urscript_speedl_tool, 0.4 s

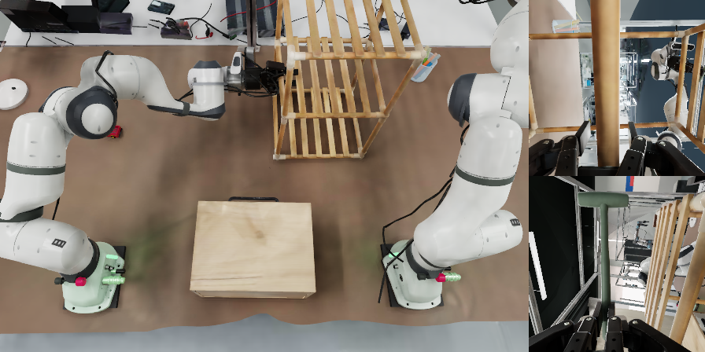R 431 527 814, -96 -15 -25, -17 98 7, 12. L 119 873 767, 100 -8 -2, -8 -100 0, 51. Camera 1160, 2 91 42, 100 -2 0

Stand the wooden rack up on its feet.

speedl(in_tool([-0.094, -0.019, 0.100, -0.14, -0.11, 0.01]), a=5) # right
rq_move(255) # right
speedl(in_tool([0.001, 0.011, -0.068, 0.00, 0.00, 0.00]), a=5) # left
rq_move(106) # left
